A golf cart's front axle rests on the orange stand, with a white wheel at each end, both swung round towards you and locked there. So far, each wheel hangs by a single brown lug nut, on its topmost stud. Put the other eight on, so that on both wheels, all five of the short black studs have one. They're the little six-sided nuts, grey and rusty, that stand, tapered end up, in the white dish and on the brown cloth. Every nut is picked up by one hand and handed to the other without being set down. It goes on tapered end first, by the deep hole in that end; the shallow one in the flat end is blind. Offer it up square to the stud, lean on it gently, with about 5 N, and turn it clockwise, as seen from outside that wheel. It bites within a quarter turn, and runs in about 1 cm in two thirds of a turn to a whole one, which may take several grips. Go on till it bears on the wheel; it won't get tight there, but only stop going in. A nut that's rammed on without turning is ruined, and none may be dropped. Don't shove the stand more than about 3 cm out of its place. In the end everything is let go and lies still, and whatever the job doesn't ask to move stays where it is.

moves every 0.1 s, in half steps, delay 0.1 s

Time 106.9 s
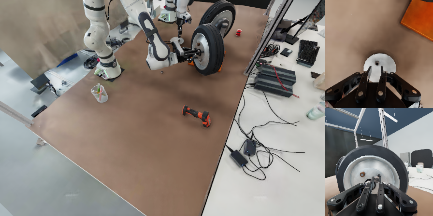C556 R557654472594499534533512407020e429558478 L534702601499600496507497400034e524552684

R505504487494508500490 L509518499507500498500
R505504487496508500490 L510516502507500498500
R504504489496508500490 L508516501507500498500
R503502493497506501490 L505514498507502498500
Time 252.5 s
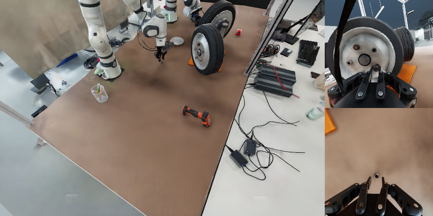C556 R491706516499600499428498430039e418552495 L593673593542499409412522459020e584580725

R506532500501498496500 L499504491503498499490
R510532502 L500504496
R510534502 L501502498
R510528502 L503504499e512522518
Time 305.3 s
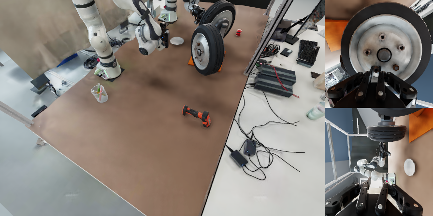C556 R505649547547500588500600500040e407548486 L594657587543500410578451538020e558556711

L499496497514500471490e496498499
L501496498517500464490e496498499
L501496498520500456490e496498499
L501496498522500451490e496498499
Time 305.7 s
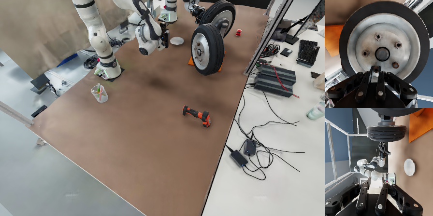C556 R505649547547500588500600500040e407548486 L594657587543500410571439534020e558556711

L501496498523500447490e498498499
L501496496527500442490e498498499
L501496496529500438490e498498499
L501494496530500435490e498498499
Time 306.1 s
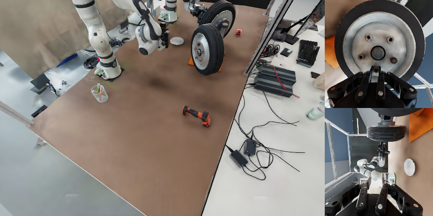C556 R505649547547500588500600500040e407548486 L594657587543500410553419525020e558556711

L501494496531500433490e498498499
L501494496532500429490e498500499
L501496496533500427490e498500499
L501496496533500427490e498500499
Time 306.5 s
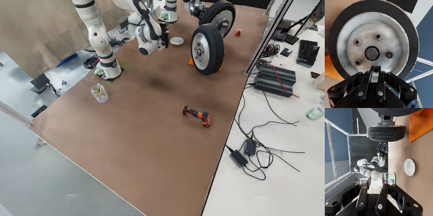C556 R505649547547500588500600500040e407548486 L594657587543500410523403512020e558556711

L502496494535500428490e498500499
L502496494535500428490e498500499
L502496494534500430490e498500499
L500496494534500432490e498500499
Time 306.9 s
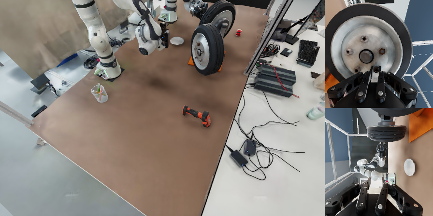C556 R505649547547500588500600500040e407548486 L594657587543499410488401495021e558556711

L500498494533500433490e498500499
L502498494531500437490e499500497
L502498494530500441490e499500497
L502500494528500445490e499500497
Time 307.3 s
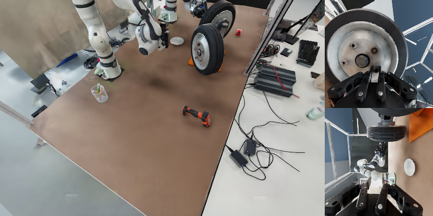C556 R505649547547500588500600500040e407548486 L594656587543499410457412481021e558556711

L502500494527500448490e499500497
L502500494525500454490e499500497
L502500494523500459490e501500498
L502502494518500466490e501500498
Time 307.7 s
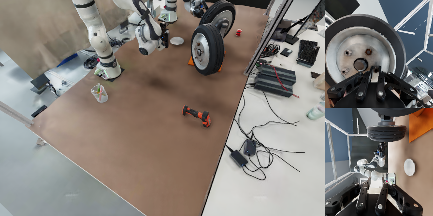C556 R505649547547500588500600500040e407548486 L594656587543499410437428471021e558556711

L502502494515500474490e501500498
L502502494512500481490e501500498
L504502495509500488490e501500498
L504502495507500494490
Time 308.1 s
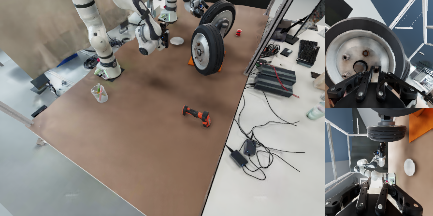C556 R505649547547500588500600500040e407548486 L594656587543499410429438467021e558556711

L504502495506500496490
L504502495
L504502495
L504502495
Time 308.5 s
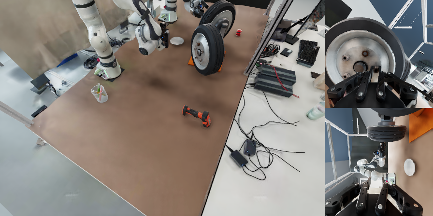C556 R505649547547500588500600500040e407548486 L594656587543499410428439467021e558556711

L504502495
L504502495
L504502495
L504502495503500497521
L504502495503500497521
L504502495503500499521
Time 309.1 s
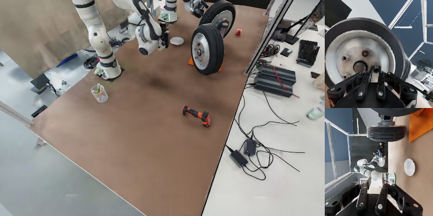C556 R505649547547500588500600500040e407548486 L594656587543498410427440467025e558556711

L503506499504500501514
L502512505503498503505
L502512507
L502508507
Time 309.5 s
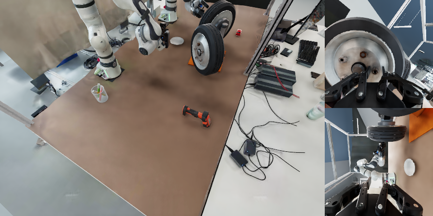C556 R505649547547500588500600500040e407548486 L595655586542498409427441467042e558556710

L502508507
L500506504
L500504504
L500504504
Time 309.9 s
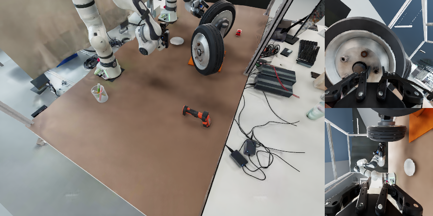C556 R505649547547500588500600500040e407548486 L595656586543499410427440466042e558556710

L499502504
L494502515
L488500525
L480498546e428466487
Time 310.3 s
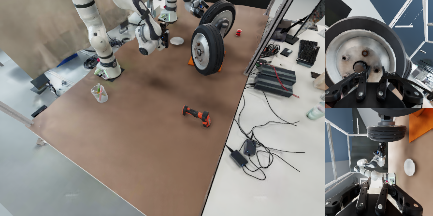C556 R505649547547500588500600500040e407548486 L595657587543500410428440465042e558556711

L473492556e409460485
L472490554
L475492552
L480494546
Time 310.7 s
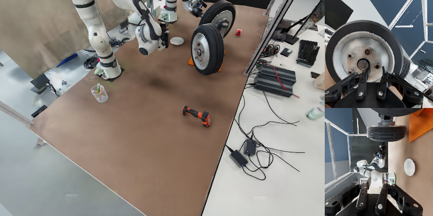C556 R505649547547500588500600500040e407548486 L592657593544500410428440465042e554554713

L484494541
L487494533
L487494527
L491492518
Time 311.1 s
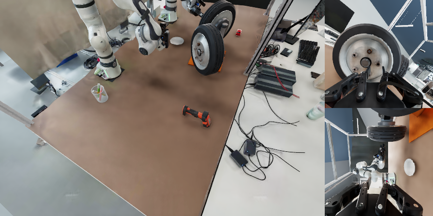C556 R505649547547500588500600500040e407548486 L589657598544501410428441464042e548551714

L490490515
L488488515496504500500
L485488516496504499500
L485488511494504498500
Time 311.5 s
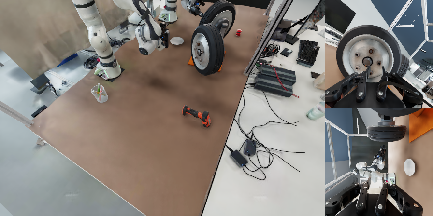C556 R505649547547500588500600500040e407548486 L589658601545502411428441463042e547551716

L487490506494504498500
L487488501494506498500
L490486498494506498500
L492484499494504498500
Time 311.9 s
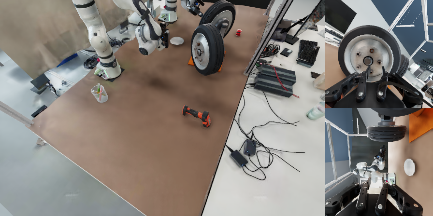C556 R505649547547500588500600500040e407548486 L588658602545502411429441463042e547551717

L492486499494504498500
L492488499494504498500
L494492500
L496496499
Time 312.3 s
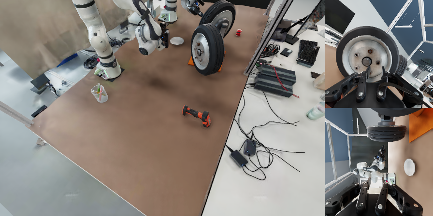C556 R505649547547500588500600500040e407548486 L587657602543500410427441465042e547551718

hold
hold
hold
hold
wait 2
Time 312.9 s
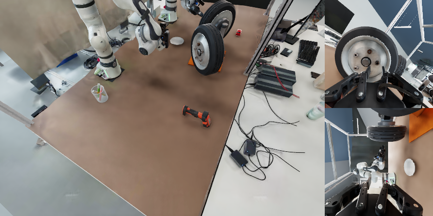C556 R505649547547500588500600500040e407548486 L587656602543499410427441466042e547551718

hold
hold
hold
hold
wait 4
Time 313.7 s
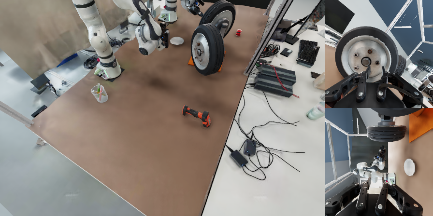C556 R505649547547500588500600500040e407548486 L587656602543499410427440466042e547551717

done
